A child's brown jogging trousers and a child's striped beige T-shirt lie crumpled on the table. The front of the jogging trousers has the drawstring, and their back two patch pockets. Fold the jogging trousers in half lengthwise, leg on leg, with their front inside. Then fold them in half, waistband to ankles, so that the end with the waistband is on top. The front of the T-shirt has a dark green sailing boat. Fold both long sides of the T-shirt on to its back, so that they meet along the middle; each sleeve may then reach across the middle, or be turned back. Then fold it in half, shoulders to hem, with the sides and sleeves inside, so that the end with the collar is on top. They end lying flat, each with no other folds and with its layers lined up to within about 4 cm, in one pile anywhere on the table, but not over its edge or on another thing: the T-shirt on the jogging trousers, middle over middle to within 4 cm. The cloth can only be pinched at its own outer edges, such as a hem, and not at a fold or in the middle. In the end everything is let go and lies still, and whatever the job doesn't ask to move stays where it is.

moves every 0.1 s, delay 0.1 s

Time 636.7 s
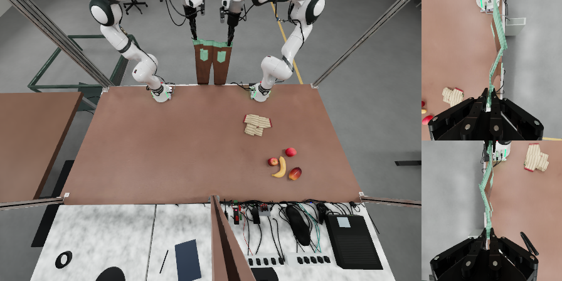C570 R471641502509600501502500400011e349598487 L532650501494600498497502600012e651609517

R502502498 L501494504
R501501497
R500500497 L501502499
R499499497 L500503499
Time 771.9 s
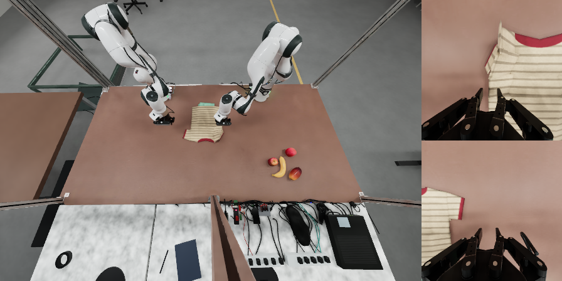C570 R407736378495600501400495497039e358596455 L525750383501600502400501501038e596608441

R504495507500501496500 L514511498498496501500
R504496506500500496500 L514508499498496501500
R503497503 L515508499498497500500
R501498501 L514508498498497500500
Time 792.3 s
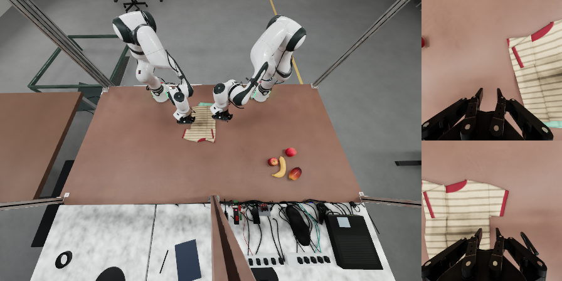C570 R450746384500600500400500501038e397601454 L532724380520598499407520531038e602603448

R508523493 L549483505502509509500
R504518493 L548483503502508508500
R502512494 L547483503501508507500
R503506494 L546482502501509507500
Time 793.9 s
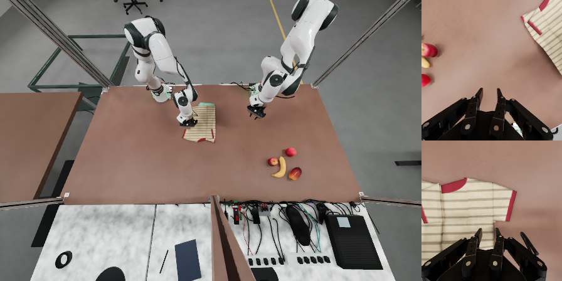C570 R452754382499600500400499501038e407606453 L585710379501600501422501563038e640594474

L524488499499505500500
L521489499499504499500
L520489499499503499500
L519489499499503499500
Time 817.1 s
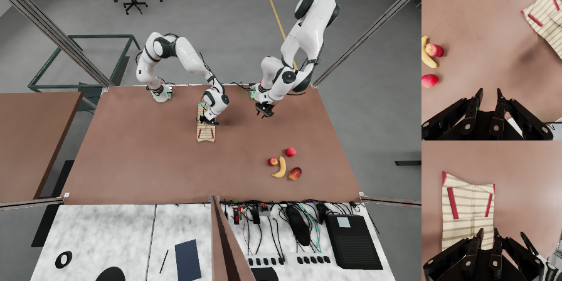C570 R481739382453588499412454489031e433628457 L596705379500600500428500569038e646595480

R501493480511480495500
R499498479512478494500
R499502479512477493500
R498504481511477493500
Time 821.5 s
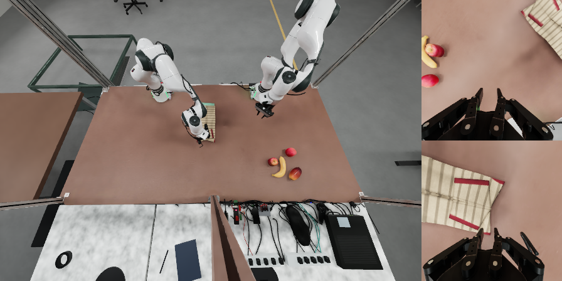C570 R473755345500600500527500404031e416625429 L596705379500600500428500569038e646595480

R499498503
R498498503
R498498502
R498498502
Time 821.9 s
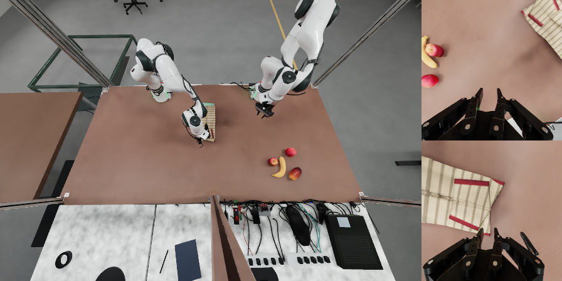C570 R473755346500600501527501404031e416625429 L596705379500600500428500569038e646595480

R499498501
R499498501
R499498501
R499498501
R499498501
R499498501
R499498501
R499498501
R499498501
R499500501500500500495
R498501501500501500495
R498505501
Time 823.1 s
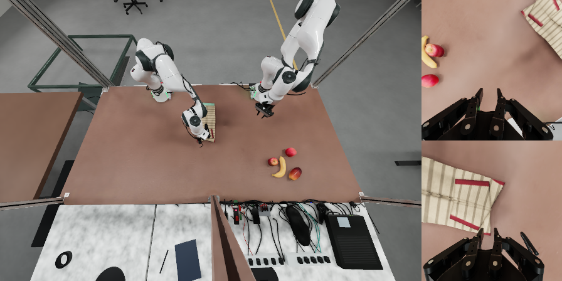C570 R473754346500600501527501404028e416625429 L596705379500600500428500569038e646595480

R497508501
R497509502500502500500
R497512502
R497515501500503501500
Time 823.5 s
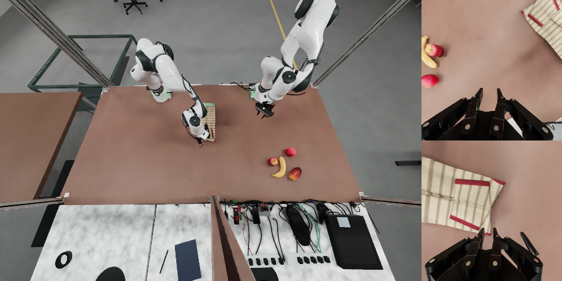C570 R473754346500600501526501404026e416625429 L596705379500600500428500569038e646595480

R497515500
R498517499499503500500
R499518498
R499519497
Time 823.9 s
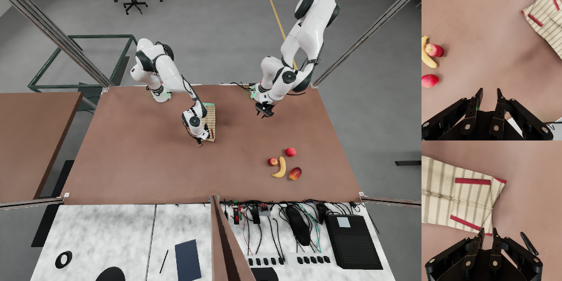C570 R472756347500600502525502403026e416625429 L596705379500600500428500569038e646595480

R500519496
R500519496
R501519496
R501517496
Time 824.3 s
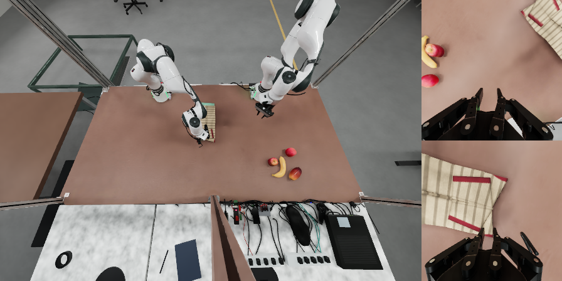C570 R472758347499600502525502403026e417626428 L596705379500600500428500569038e646595480

R502516496
R502514496
R502512496
R502511496
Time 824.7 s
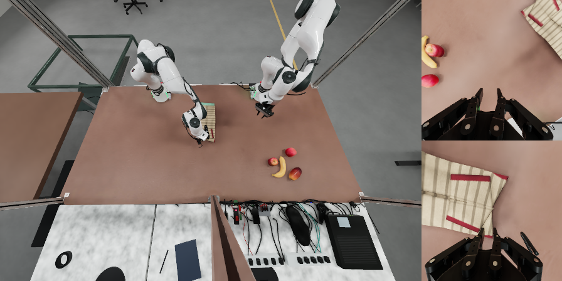C570 R472760347499600502524502403026e418627428 L596705379500600500428500569038e646595480

R503511496
R502510497
R502508499
R501507500
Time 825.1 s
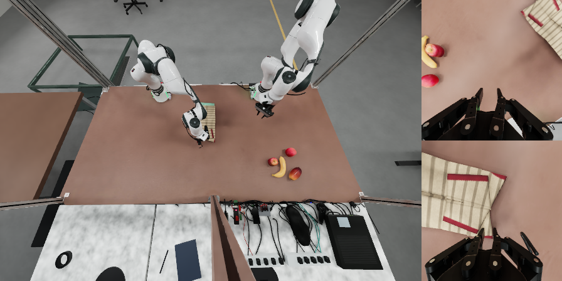C570 R472761346500600501524501403026e418627428 L596705379500600500428500569038e646595480

R501507500
R500500500
hold
hold
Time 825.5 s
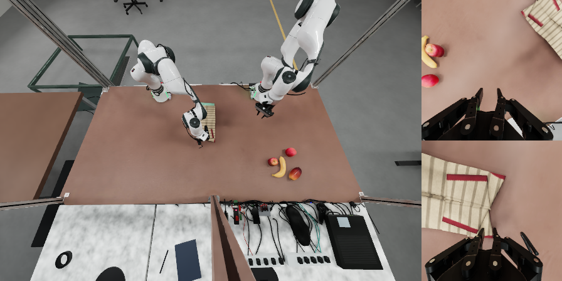C570 R472761346500600501524501403026e418627428 L596705379500600500428500569038e646595480

hold
hold
hold
R500500500500500500475
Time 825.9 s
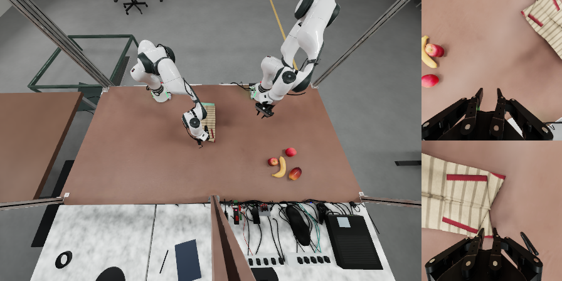C570 R472761346500600501523501403026e418627428 L596705379500600500428500569038e646595480

R500500500500500500474
R500500500500500500477
R500501502500499500488
R500501501500499500488
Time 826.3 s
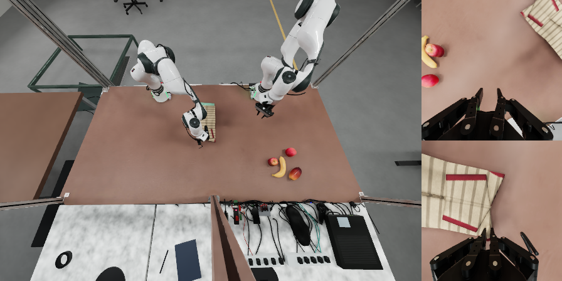C570 R472761346500600501523500403012e418627428 L596705379500600500428500569038e646595480

R500501501500499500488
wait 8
R499497501500500502490
R499494501
R499485503499501505490
R499476504498502507490
R498463508497504510490
R498450510496505511490
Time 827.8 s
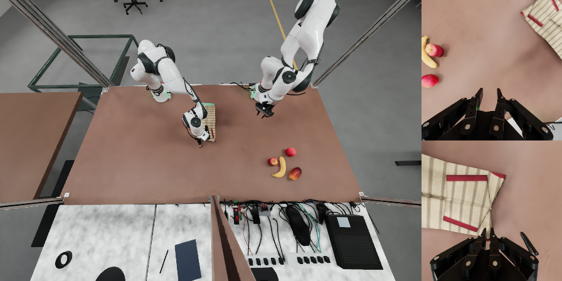C570 R473760346498600500523500403012e418627429 L596705379500600500428500569038e646595480

R496436514495506511490
R495426517493507511490
R493422524492507510490
R491422530491507508490
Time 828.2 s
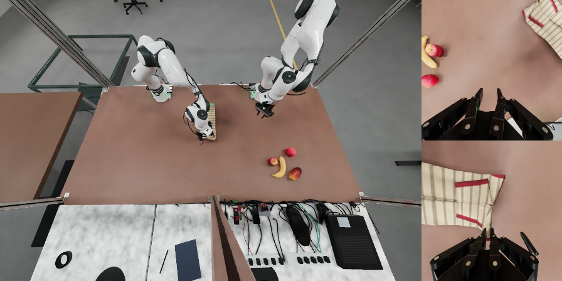C570 R474746350487599495519497402012e418622436 L596705379500600500428500569038e646595480

R488427538490507506490
R486432544490507504490
R484440550490506503490
R483445553490506502490
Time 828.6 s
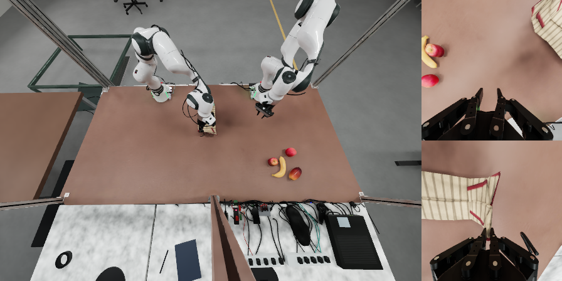C570 R476728359480597484514487402012e413612447 L596705379500600500428500569038e646595480

R483454552491505501490
R483461551491504500490
R483471538494503499490
R483475537494504499490
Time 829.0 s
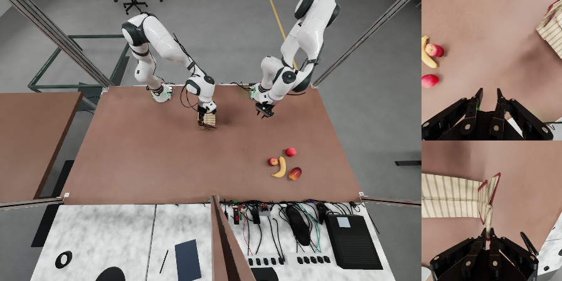C570 R476717374479594475512477403012e402603455 L596705379500600500428500569038e646595480

R483478538494504500490
R485480542492504500490
R487482548492504500490
R488486550492504499490
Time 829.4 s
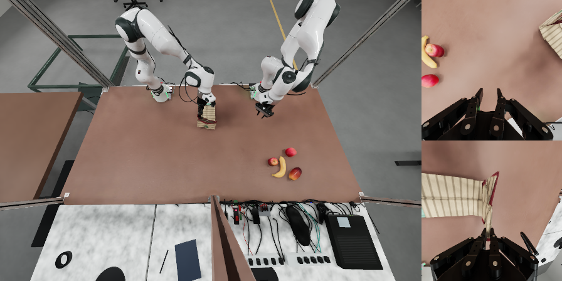C570 R475713385478592469510470405012e395600459 L596705379500600500428500569038e646595480

R487489549492504499490
R486493546492504499490
R486496544492504499490
R486501542491504499490
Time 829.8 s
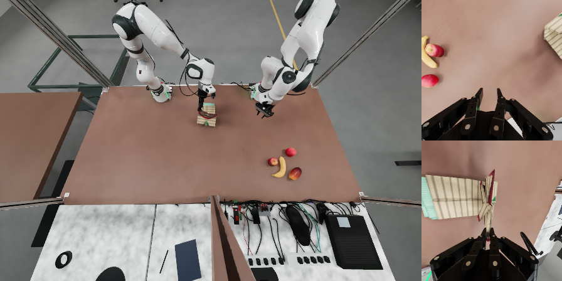C570 R475714400478590462508463408012e390597462 L596705379500600500428500569038e646595480

R487504541491504498490
R487507539491504498490
R488510537491503498490
R489513533491503498490
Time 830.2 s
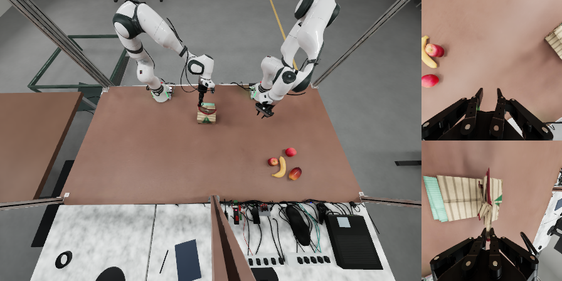C570 R474719414477586455506455411012e389597464 L596705379500600500428500569038e646595480

R490516530490504498490
R493520527490504498490
R495525524490504498490
R498529520491503498490
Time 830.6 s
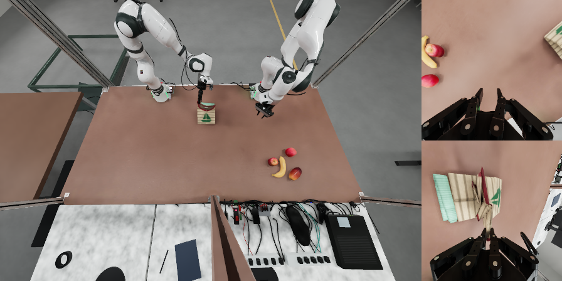C570 R471725426478583449503448415012e391597467 L596705379500600500428500569038e646595480

R500529516492503498490
R500522509494503498490
R501517505494503498490
R501512502495503498490
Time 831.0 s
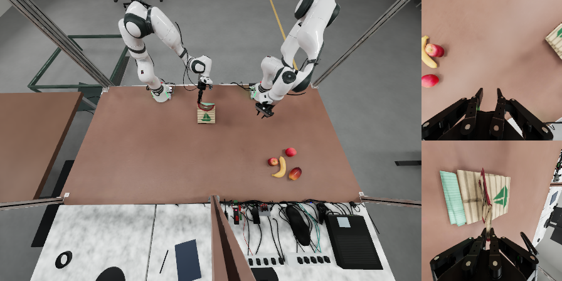C570 R470735433477580445501443418012e397599470 L596705379500600500428500569038e646595480

R502509501495502498490
R503506500496502498490
R503504499496502498490
R503504498496502498490
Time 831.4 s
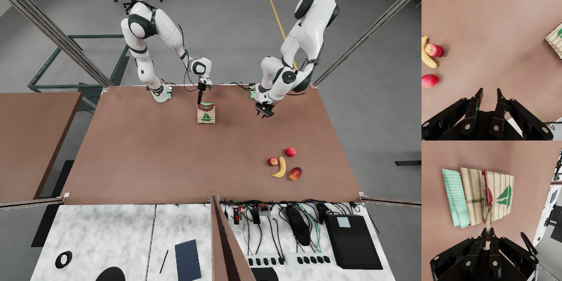C570 R470739436477579443500442419012e401601471 L596705379500600500428500569038e646595480

R503504498496501498490
R503505498496501498490
R503505498496501498490
R503505497497502499490
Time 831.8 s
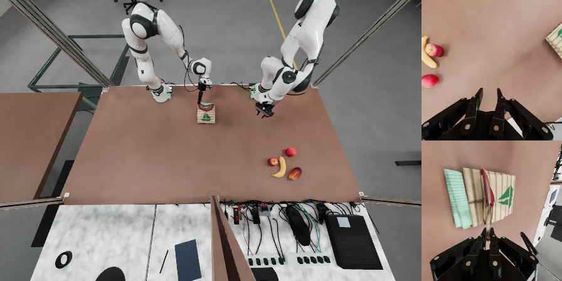C570 R470741437478579442499441420012e402601472 L596705379500600500428500569038e646595480

R503502496497502499490
R503500495497502499490
R504498494497501498490
R505497494497501498490
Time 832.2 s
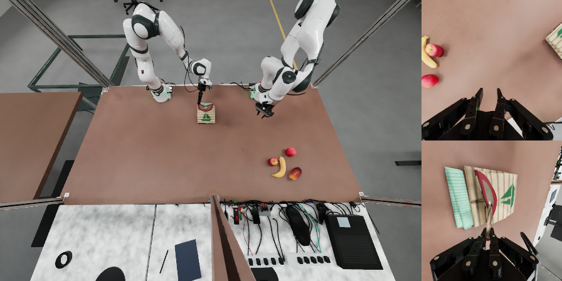C570 R470743438477578442499440420012e403602473 L596705379500600500428500569038e646595480

R504497494497501498490
R504497494497501499490
R503497494
R503497495
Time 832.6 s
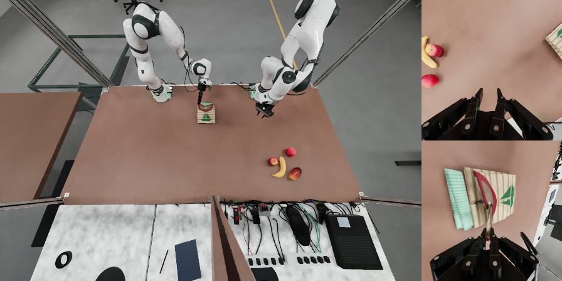C570 R470743437478578441498439421012e404602473 L596705379500600500428500569038e646595480

R502497496
R501498497
R500498498
R499498499
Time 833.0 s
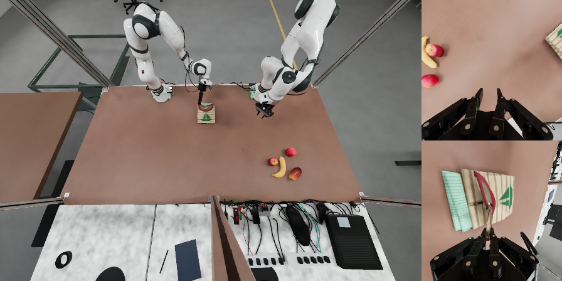C570 R471742436478577440497438421012e404602473 L596705379500600500428500569038e646595480

hold
hold
hold
hold
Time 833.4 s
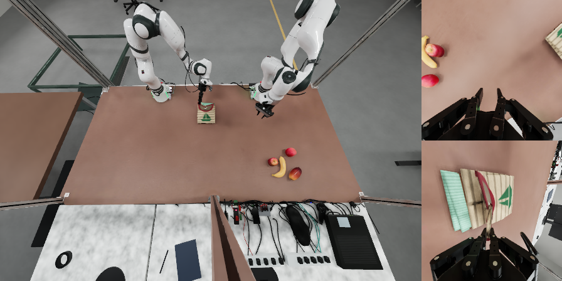C570 R471742436478577440497438422012e404602473 L596705379500600500428500569038e646595480

hold
R500500500501500500526
R500500500501500500526
R500500500501500500526
